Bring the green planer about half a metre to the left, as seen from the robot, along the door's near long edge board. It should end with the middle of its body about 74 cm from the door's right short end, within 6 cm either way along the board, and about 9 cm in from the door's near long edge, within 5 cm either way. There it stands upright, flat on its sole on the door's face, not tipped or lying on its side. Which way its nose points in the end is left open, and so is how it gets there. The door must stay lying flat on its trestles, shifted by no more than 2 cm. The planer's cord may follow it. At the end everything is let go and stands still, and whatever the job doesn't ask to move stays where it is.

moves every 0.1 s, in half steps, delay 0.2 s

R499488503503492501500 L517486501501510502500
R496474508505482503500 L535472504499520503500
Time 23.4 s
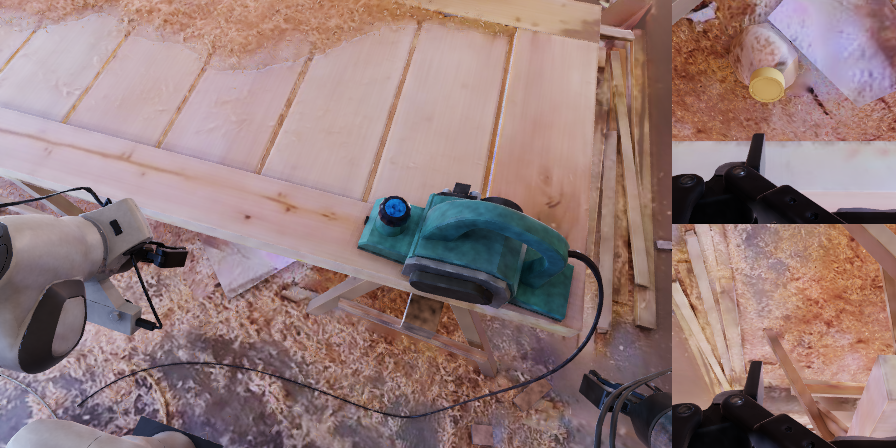C564 R605679274516586548405501530088e543639135 L424683333514589543405500531087e388637188

R494452514508468504500 L565452507497536505500
R490434520511456507500 L591432509495548506500
R484424524511448509500 L608424510494556506500
R483422526509446510500 L616422514492560507500
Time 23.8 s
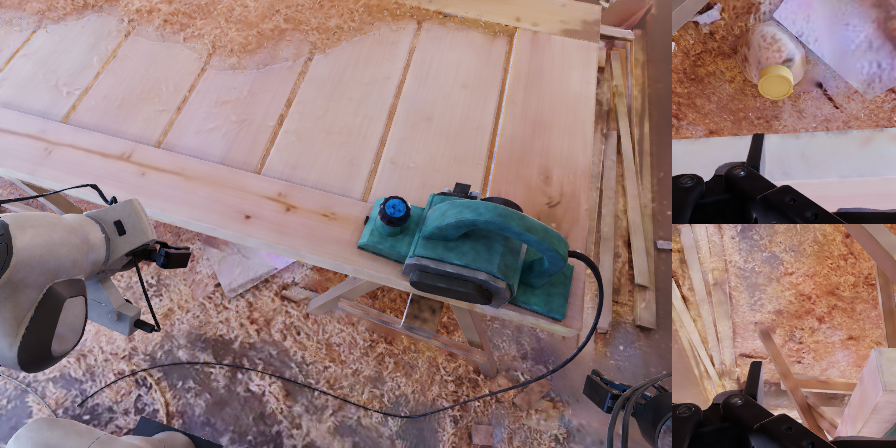C564 R605677275513585551403501523088e546639135 L427680333516589543408497540087e386636190

R484428528509448508500 L612430515490558507500
R484434530507450508500 L606438517490554507500
R487448527504458507500 L587450517489544505500
R490450528504458507500 L585454517489544505500
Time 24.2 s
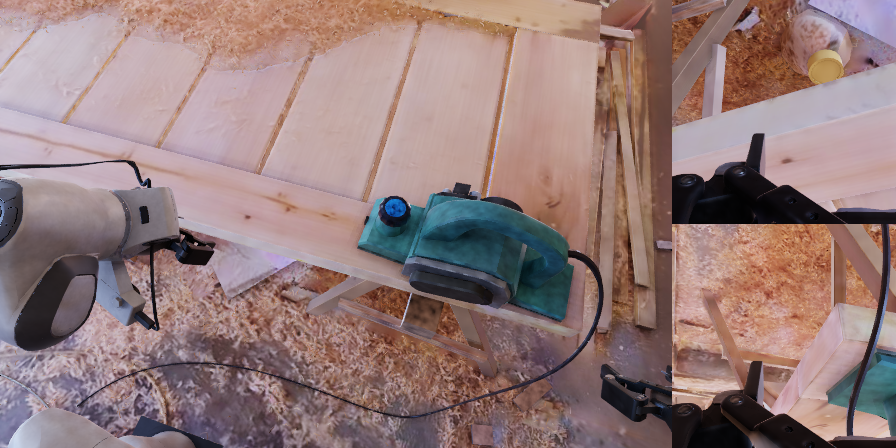C564 R603666278498582558400498500088e557638133 L443670334524590537423494563087e380630200

R488448529506458505500 L586454515489544505500
R489452526504462505500 L579458513491540505500
R489452531506460505500 L584458514491542505500
R487450533506458506500 L590458514492544507500
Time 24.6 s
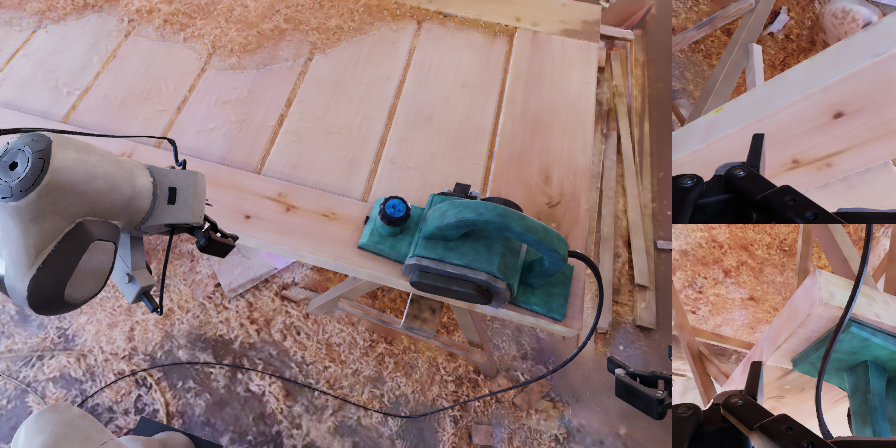C564 R601659282485579559402496481088e567636134 L454665335528591530437494578087e380624211

R489456531506462505500 L581462512493540504500
R490454535506462506500 L588464512492542507500
R487454538506460505500 L592464513492544507500
R488458535506462505500 L583468512493542504500
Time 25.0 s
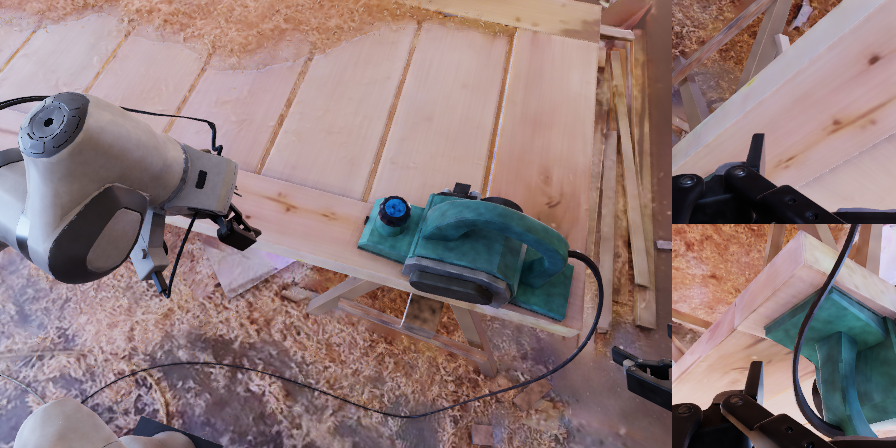C564 R599653286474577559407495465088e576634138 L466660336530592523454493588087e382619220

R487460540506460505500 L590468514493542504500
R487462544506458505500 L595470514492544507500
R487466540506462505500 L586472513494540506500
R487466544506462505500 L591472516494542506500
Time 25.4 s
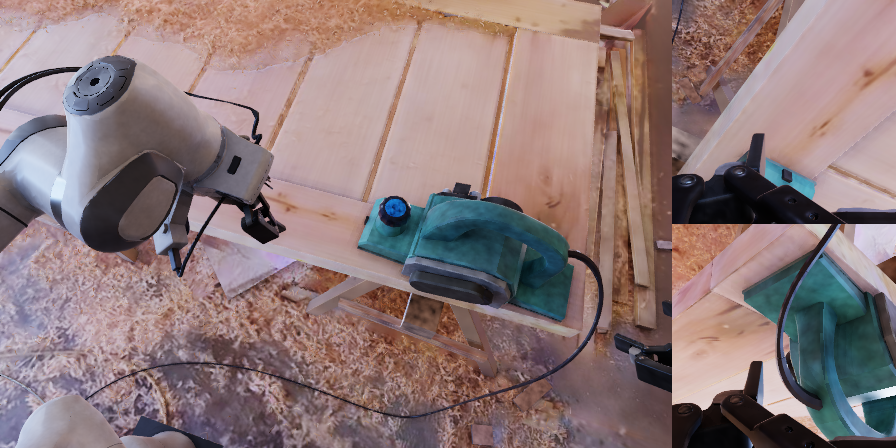C564 R596648290462574556414495449088e585631143 L477657337532594516472493596087e387615230

R486468548508460504500 L595474514494544506500
R488470543508462504500 L586476513494540506500
R488474548508460504500 L591480516494542506500
R485476551508460504500 L597480516494544506500
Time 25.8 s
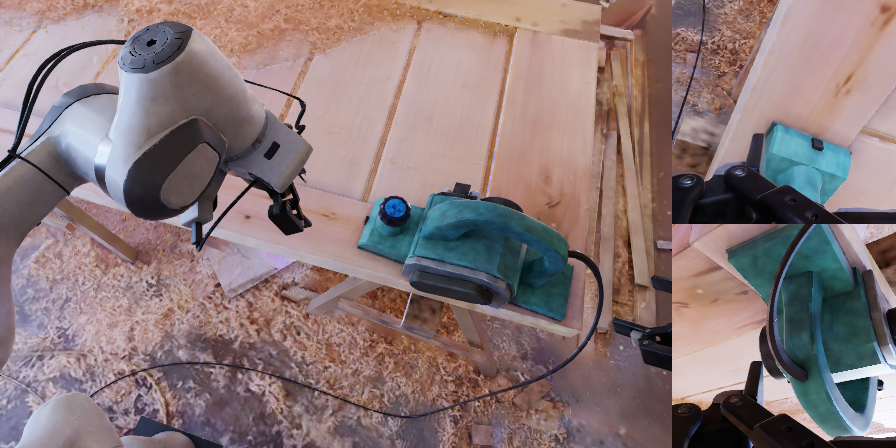C564 R593645296452571551424495435088e592629151 L490655338531595508491494599087e395612240

R487478546508464504500 L588482514494540506500
R488480548508464504500 L588484514494540506500
R488484543507466502500 L582486514495538506500
R490484541507468502500 L575486512495536506500
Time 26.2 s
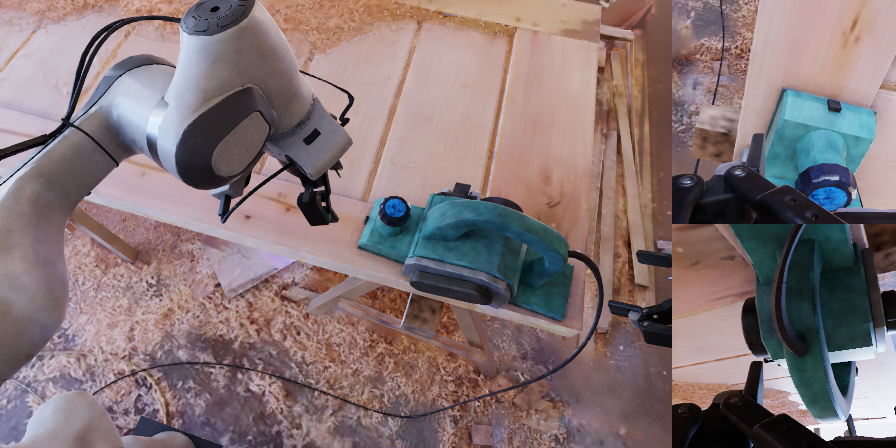C564 R590643303442568545437496423088e599626160 L502654339530596500511496599087e405611249

R492486536505472503500 L566486511497530505500
R495488531505476503500 L557488509497526505500
R497488524504478501500 L547488508497522503500
R498490520504482501500 L540488506497518503500
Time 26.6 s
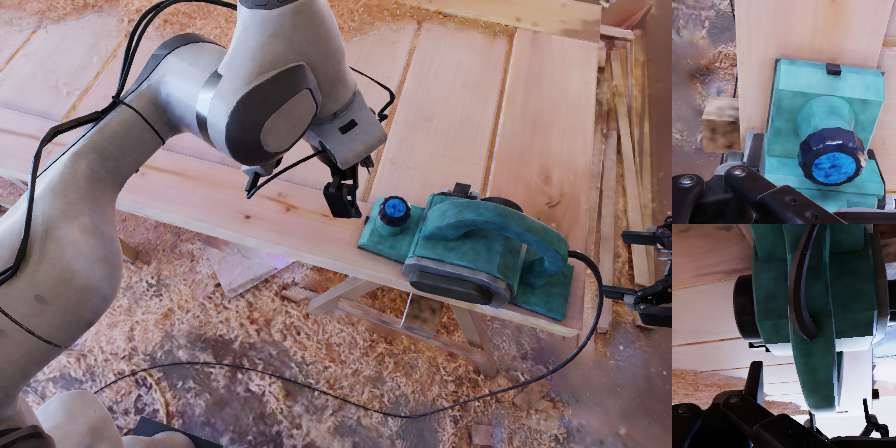C564 R588642308435566538448498415088e603625169 L511654341527596495526498597087e415612256

R499490517504484501500 L533488504497516503500
R498490515503486501500 L528488504497514503500
R500490515503486501500 L528488502498514501500
R498492515503486501500 L528490502498514501500
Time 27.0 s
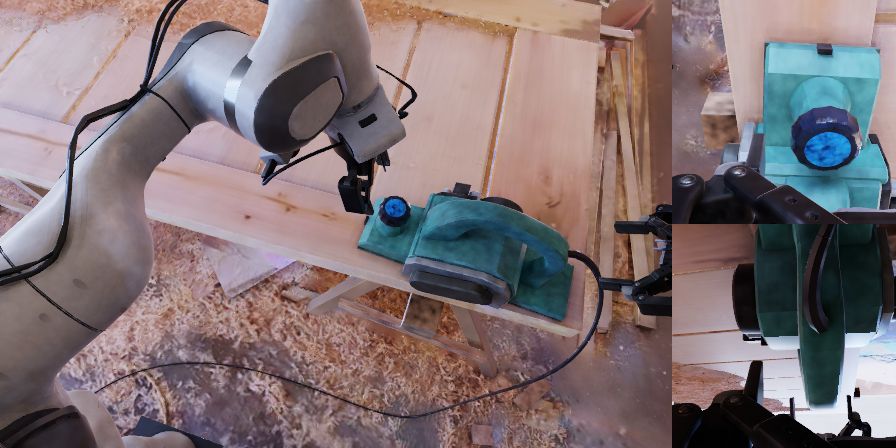C564 R587642311433565534454499411088e605624174 L516654342525597492533499594087e421613260

R500492513503488501500 L523490501498512501500
R501492510503490501500 L518490498498510501500
R502492506503494501500 L512490498498506501500
R503492503 L510490497498506501500
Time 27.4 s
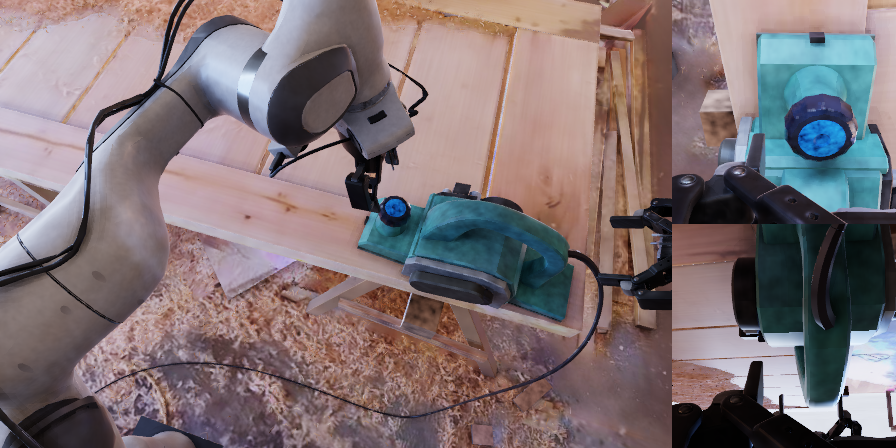C564 R587642312431565532457499410088e605624176 L519653342525597491538499593087e423614262

R503492503 L507490496
R503492503 L507490496
R503494503 L506492498
R503496503 L504496499
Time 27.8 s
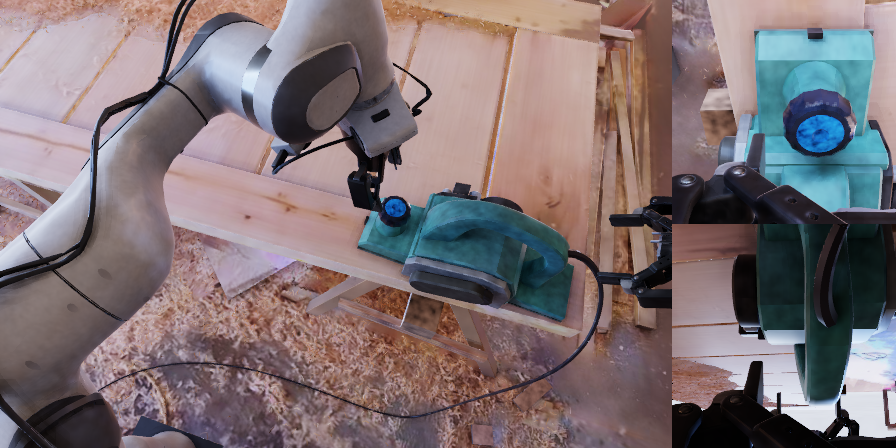C564 R587642312430564532458500409088e606624177 L520653342524597491539499592087e425614262

hold
hold
hold
hold
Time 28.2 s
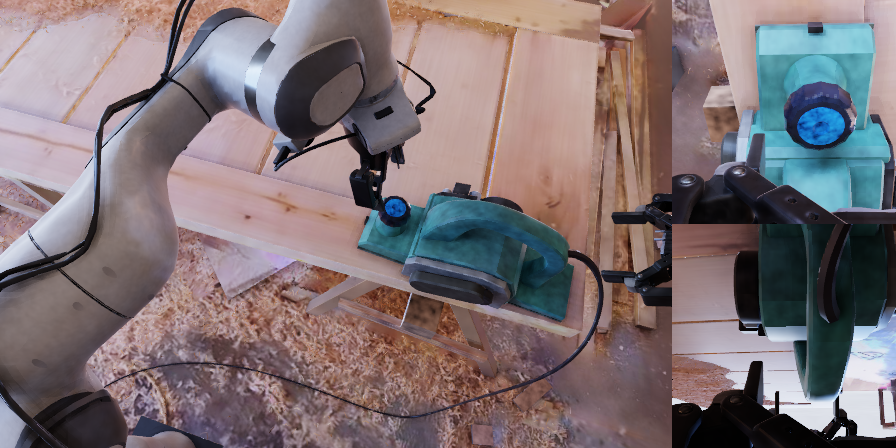C564 R587641313430564531459500409088e605623178 L521652342524597490540500591087e426615263

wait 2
R484514503 L503518495
R469528510500498500500 L508538491500498500500
R454544514 L513558488
R448550521 L517570486
R456542520 L513560488
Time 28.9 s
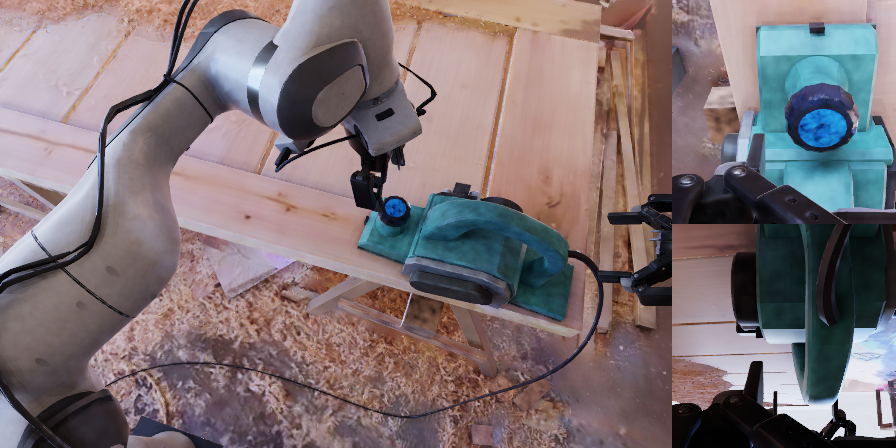C564 R586642313429564530461499408088e605623179 L521654341523597489541500591087e426615263

R460536519 L510552486
R465530515 L508542487
R467526515 L507538487
R471524513 L504534486503496497500
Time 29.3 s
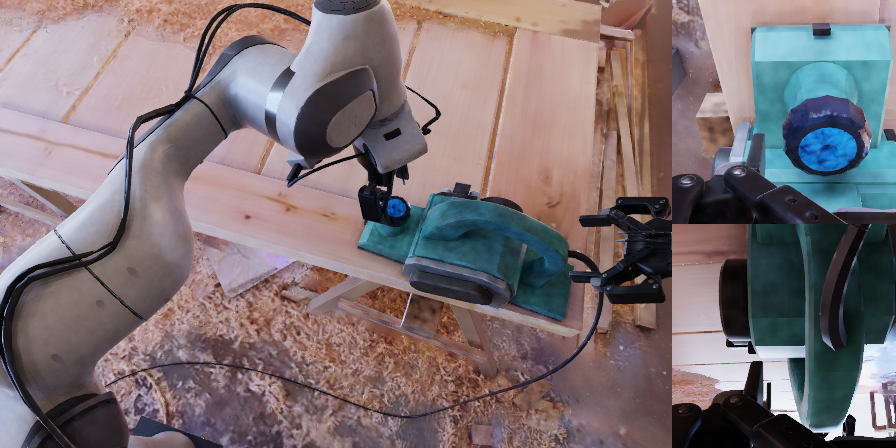C564 R579649315429565528462498408088e604622180 L524663341523597488541501591087e426615263

R474520512 L502528487
R476516510 L500524485
R478516509 L498522486
R478514509 L497520484
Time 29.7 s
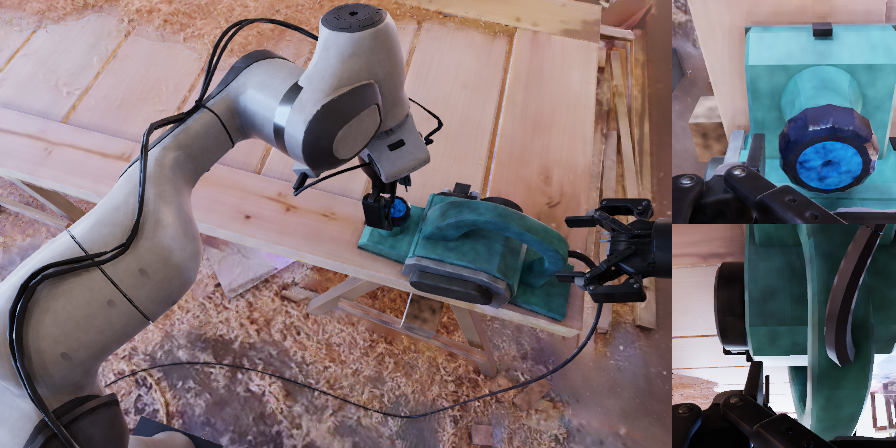C564 R577651316429565528462498408088e604622180 L525667340523597488540501591087e426615263

R482510508504502499460 L497514484503496497460
R485508507504502499460 L496510487503496497460
R490504507504502501460 L496506487503496497460
R492504507504502501460 L495504489504496499460
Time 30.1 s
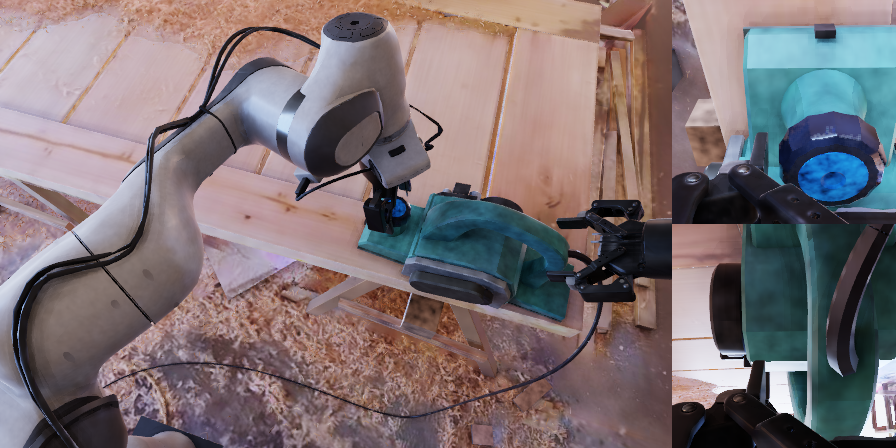C564 R575653317429565528462498408080e604622180 L526669340523597488540501591079e426615262

R492504507504502501460 L495504489502496499460
R492504507504504499460 L499506498503494497460
R493504504504502499460 L504508505505494496460
R492502500502502499465 L504508505505494496460
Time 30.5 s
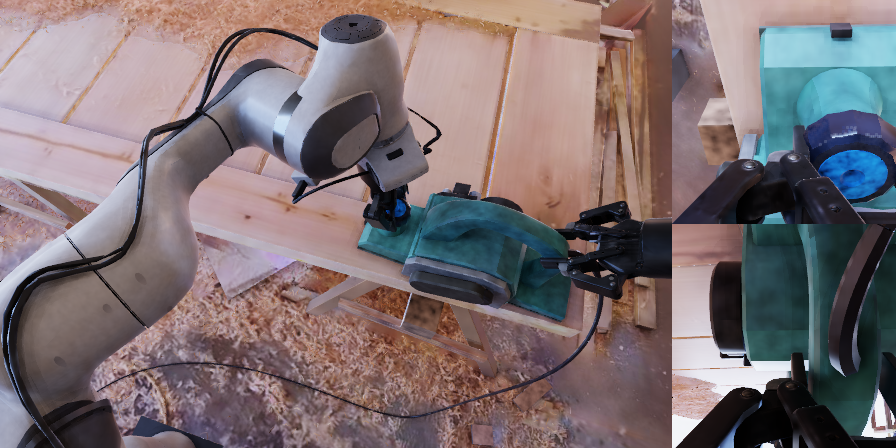C564 R575653318429564529462499408035e604622180 L525668338522597487541503591045e425614261

R494502500502502499466 L504508505506494498460
R494502500502502499466 L502508506
R494502500502502499466 L501508504
R494502500 L501508504
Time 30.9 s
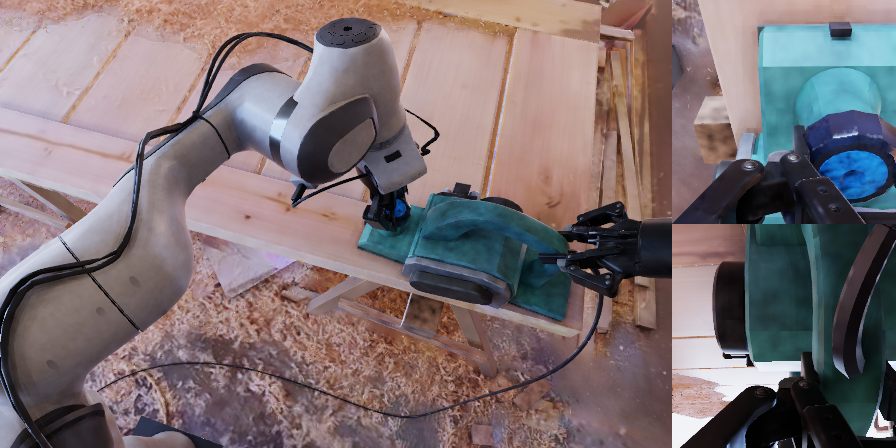C564 R575653318429564529461499408034e604622180 L525668338524596489540501592045e424614261

R494502500 L501508504
R494502500 L501508504
R494502500 L501508504
R494498500 L501504504
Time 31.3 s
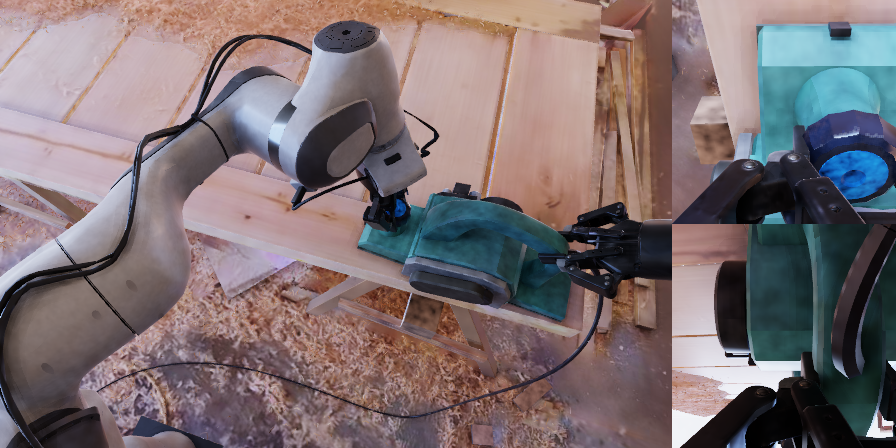C564 R575653318430564530460500408034e604622179 L525668338525596490539499592045e423614260

R494494500 L501500504
R494494500 L501500504
R494494500 L501500504
R494494500 L501500504
R494494500 L501500504
R494494500 L501500504
R494494500 L501500504
R494494500 L501500504
R494494500 L501500504
R494494500 L501500504
R494494500 L501500504
R494494500 L501500504
R494494500 L501500504
R494494500 L501500504
R494464500 L501470504
R494434500 L501442504
R494416500 L501424504
R494398500 L501406504
R484394503 L492402507
R475392506 L482400510
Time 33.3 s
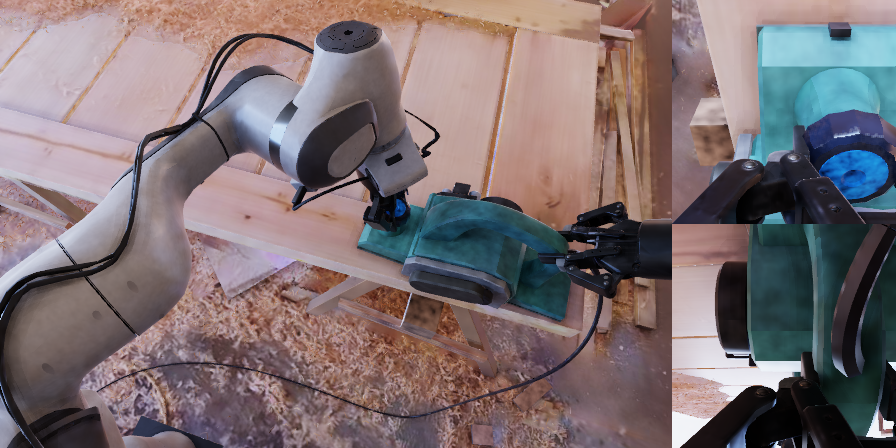C564 R574653318430565530460500408034e604622179 L524668338523597491539500592045e423614260

R452400513 L459410517
R430410518502498506490 L438420524
R412416526502498508490 L419424530
R398418530503498510490 L406426534500502494490
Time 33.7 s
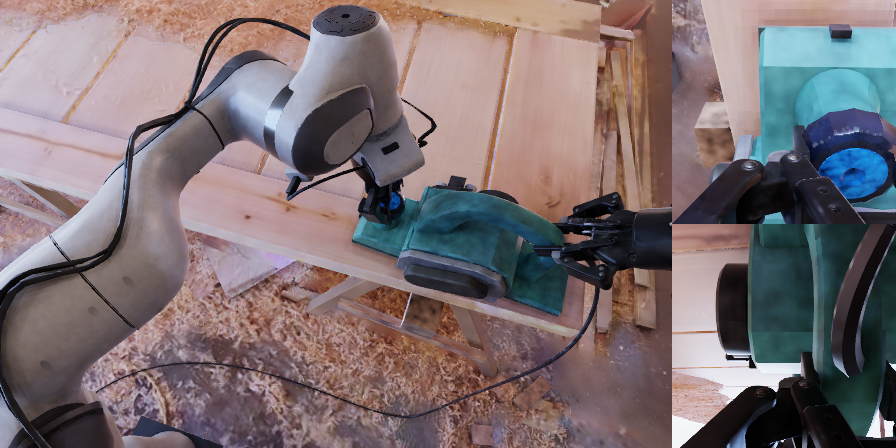C564 R571650320432567530460500408034e602621182 L521665340522597490538501592045e423614261

R394420529504498511490 L401426531500502494490
R391420528504498511490 L400428527501502491490
R393420525504498511490 L401430525501502491490
R395420525504498511490 L401430525501502491490
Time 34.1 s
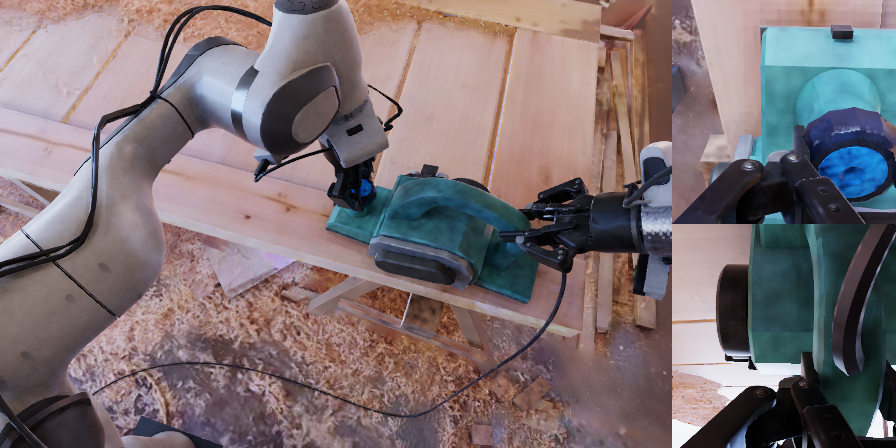C564 R559649325433568530459501409034e598618186 L509665346520597489538502592045e420613261

R423420514504498511490 L429430514501502491490
R423420514504498511490 L429430514501502491490
R419418517504498511490 L428430516501504491490
R409416522504498513490 L417430522502504493490
